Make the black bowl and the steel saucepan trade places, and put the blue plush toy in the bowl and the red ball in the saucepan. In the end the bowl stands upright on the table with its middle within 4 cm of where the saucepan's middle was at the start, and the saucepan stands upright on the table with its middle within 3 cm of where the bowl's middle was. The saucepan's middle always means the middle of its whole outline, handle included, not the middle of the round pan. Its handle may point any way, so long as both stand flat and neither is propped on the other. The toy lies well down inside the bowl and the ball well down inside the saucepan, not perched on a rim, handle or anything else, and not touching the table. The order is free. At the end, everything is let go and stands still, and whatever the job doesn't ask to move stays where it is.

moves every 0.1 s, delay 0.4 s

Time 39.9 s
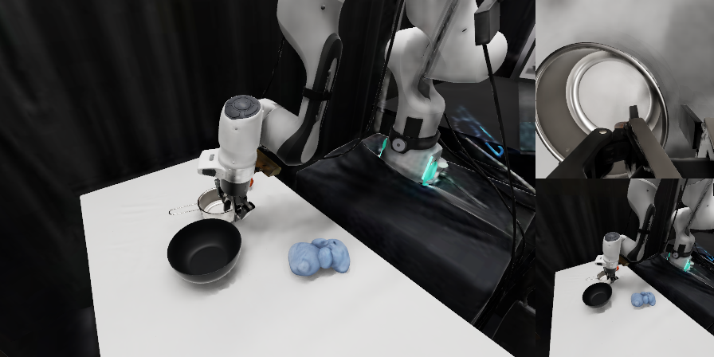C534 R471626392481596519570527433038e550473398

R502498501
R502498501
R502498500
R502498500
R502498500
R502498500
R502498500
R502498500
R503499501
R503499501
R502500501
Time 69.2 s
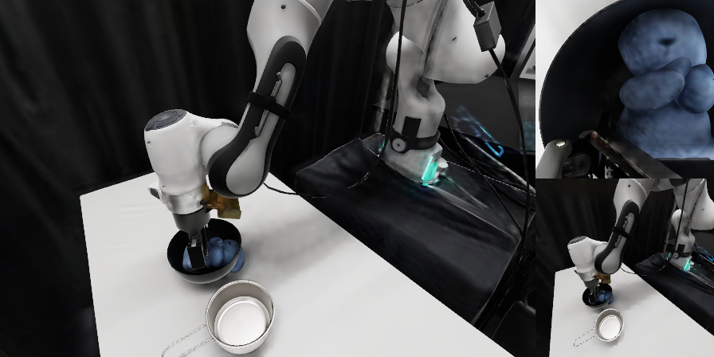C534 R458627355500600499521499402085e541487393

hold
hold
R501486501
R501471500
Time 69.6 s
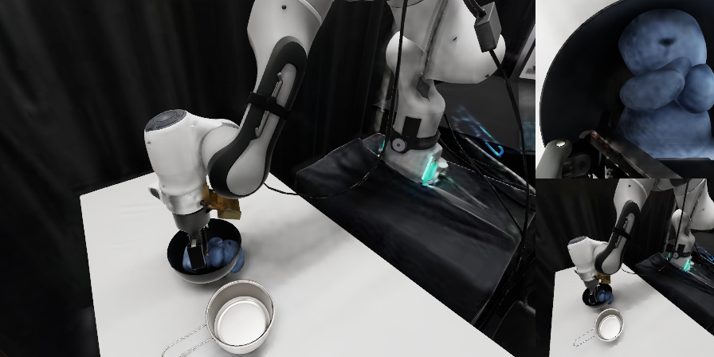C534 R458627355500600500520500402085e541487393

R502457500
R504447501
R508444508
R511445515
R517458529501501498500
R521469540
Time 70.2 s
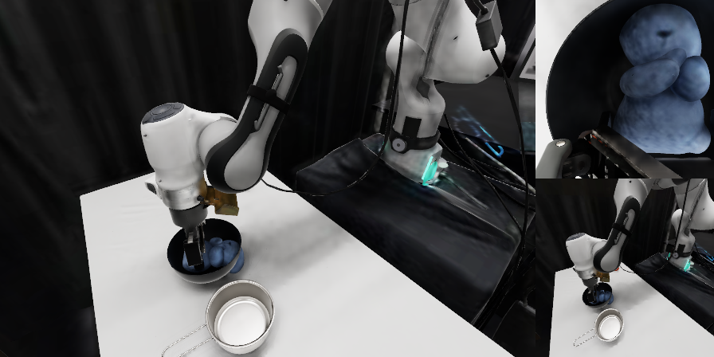C534 R457622355499600500520500402085e543485393

R524483548
R525492551500500498500
R524497551
R521499550499499500500
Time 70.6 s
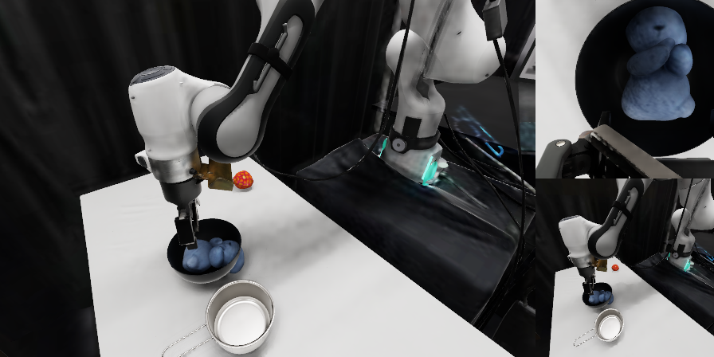C534 R456609358499600500518500402085e547477396

R520499548
R519499546498499501500
R519499545
R518499544498499502500
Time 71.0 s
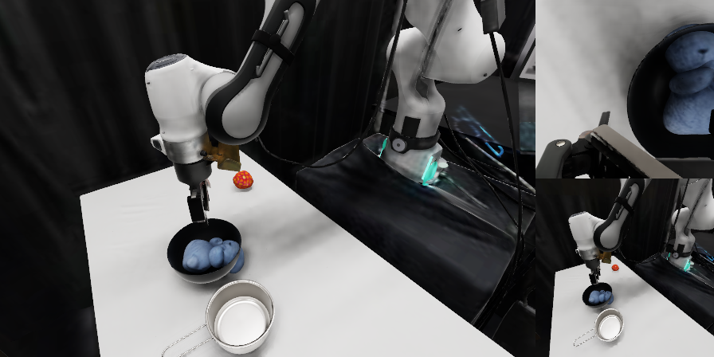C534 R460608372501600502514501401085e550472401

R518498544498499502500
R518498543
R518498543497499501500
R517498543497499501500
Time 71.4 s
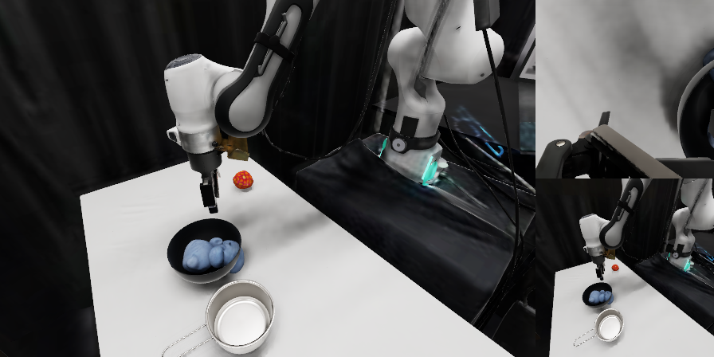C534 R463610386501600502512502401085e551469406

R517499543497499502500
R516499543498499502500
R517499543498499502500
R516499542
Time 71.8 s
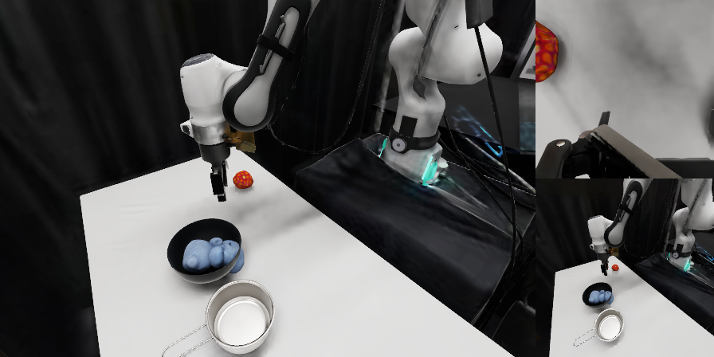C534 R467612400502600502510502401085e552467410

R512497529498498502500
R511496526498498502500
R510496523498498502500
R510496522498498502500
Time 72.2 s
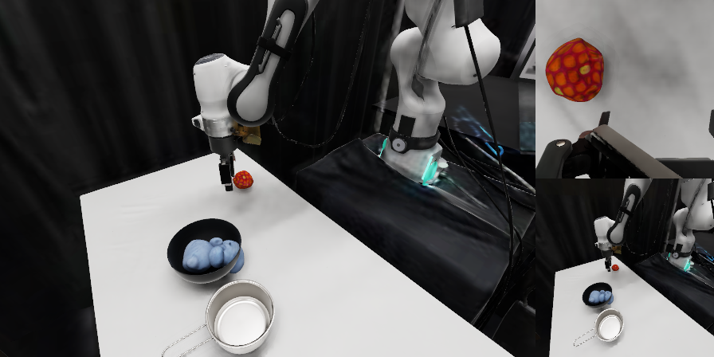C534 R470614414502600502507502400085e552466414

R508495517498497502500
R508495515498497502500
R507495513498497502500
R506495512498497502500
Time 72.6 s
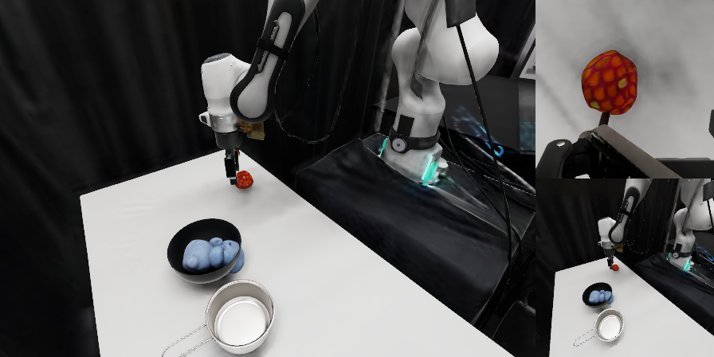C534 R472615423502600502506502400085e552466417

R506494511498497502500
R505494510498497502500
R505494510498497503500
R505495509498497503500
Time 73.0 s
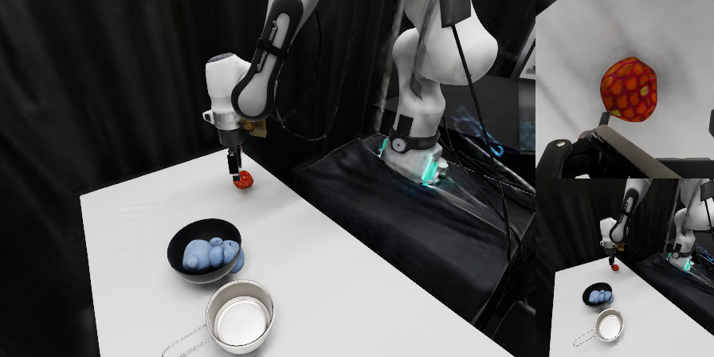C534 R473616428502600502505502400085e551466419

R506495509498497502500
R505494506498497502500
R504493503499497502500
R503493501499497502500
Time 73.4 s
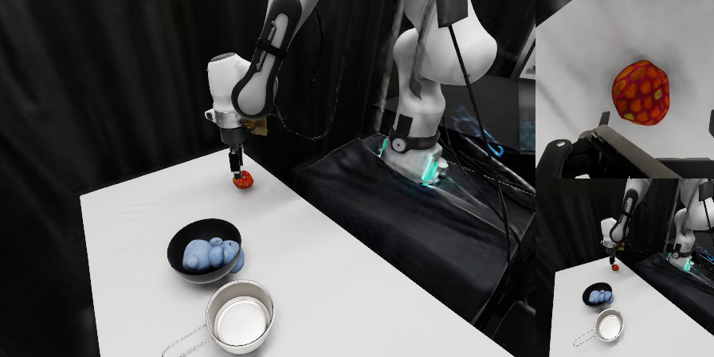C534 R474616432502600502505501400085e551466420

R503493500499497502500
R503493500499497502500
R503493500499497502500
R503494500499497502500
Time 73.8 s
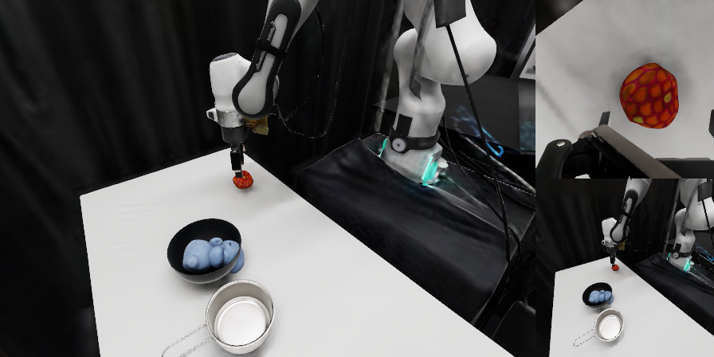C534 R474617434502600501504501400085e551466421

R502495500499498501500
R502497499
hold
R499501498
R499502498
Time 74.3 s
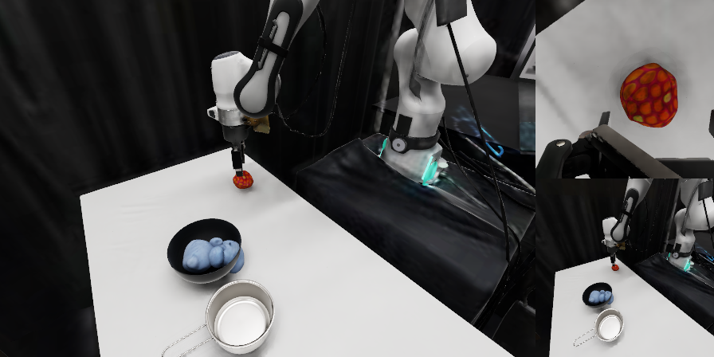C534 R475615434501600501507501400085e552465421

R499502499
R499502500
R499502501
R499502501
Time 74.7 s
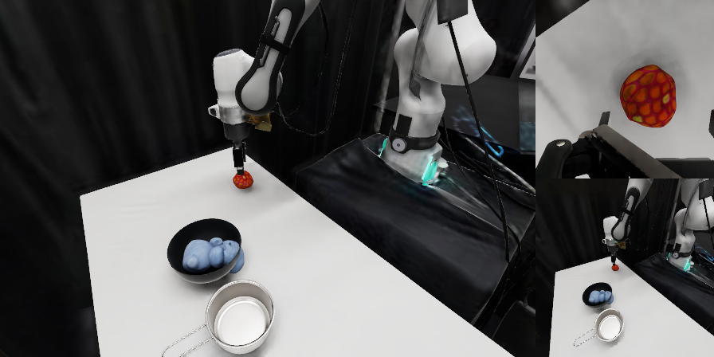C534 R475614434500600500507500400085e553464422

R498502501
R498502500
R498502500
R498502500
R498502500
R498502500
R498501500
R498501500
R497500500
R498500500
hold
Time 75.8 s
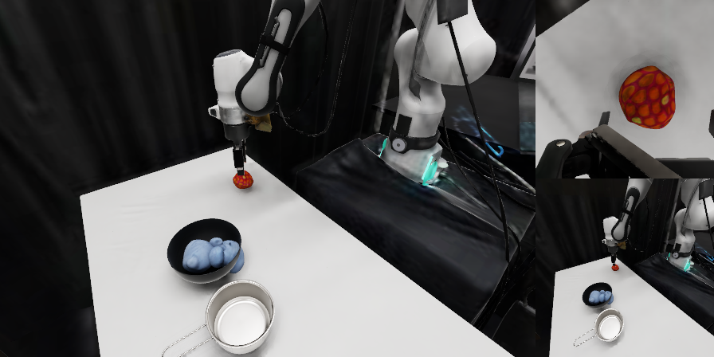C534 R476615433501600500507500400085e553464422

hold
hold
hold
R501511502
R501520503
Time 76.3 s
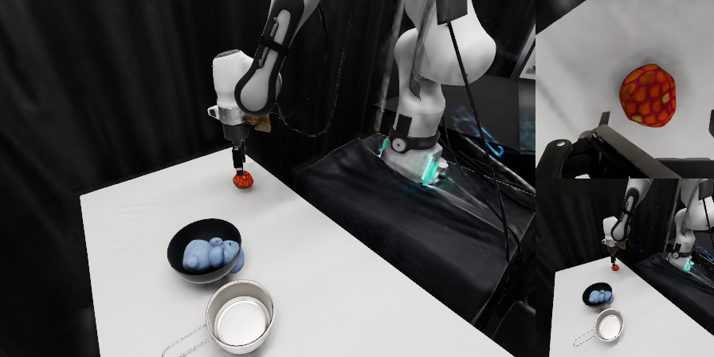C534 R475615433500600500507500400085e553465422

R501526504
R501522504
R500520503
R498516502
R498513502
R498512502
R498511502
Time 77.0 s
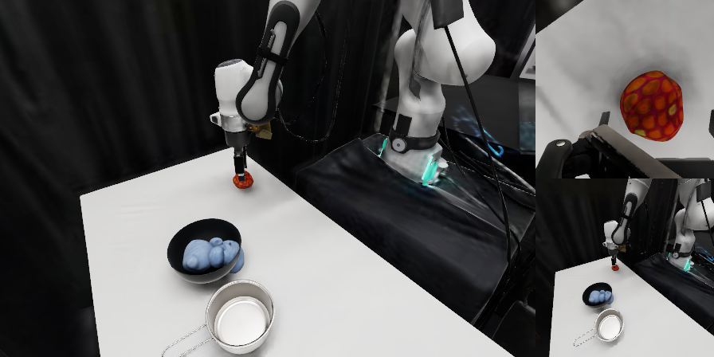C534 R476621434501600501506501400085e549468421

R498510501
R499510501
R499509501
R499507501
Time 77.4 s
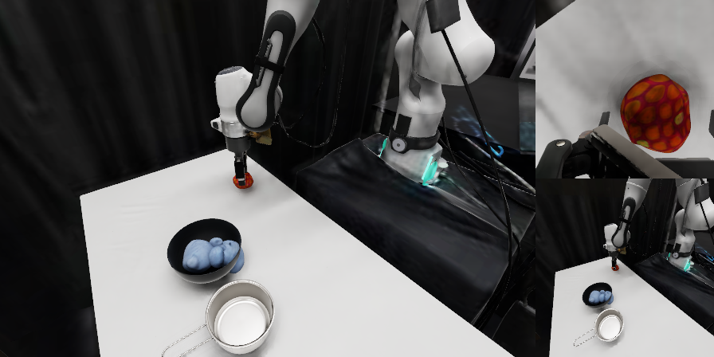C534 R476625434501600501506501400085e546470421

R499504501
R499501501
hold
hold
